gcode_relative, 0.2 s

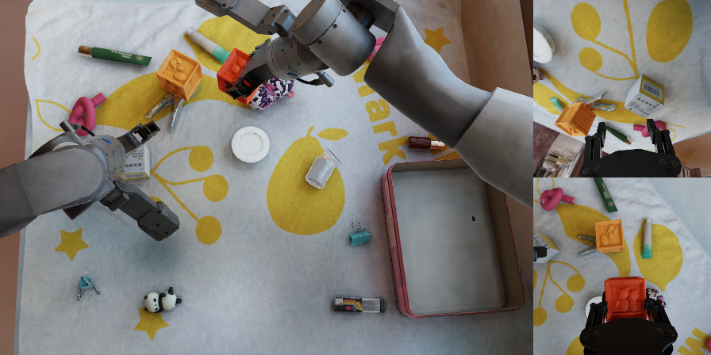R 505 27 132, 25 41 -88, 85 -52 0, 47. L 406 196 87, 43 -3 -90, -53 80 -28, 62. Camera 154 9 846, 25 -3 -97, -1 -100 2

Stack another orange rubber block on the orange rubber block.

T1 G91 G1 X-1.0 Y15.4 Z0.8 A0.4 B0.4 C0.7 S39.1
T2 G91 G1 X-8.7 Y2.9 Z-1.5 A4.6 B-1.2 C-6.4 S60.4
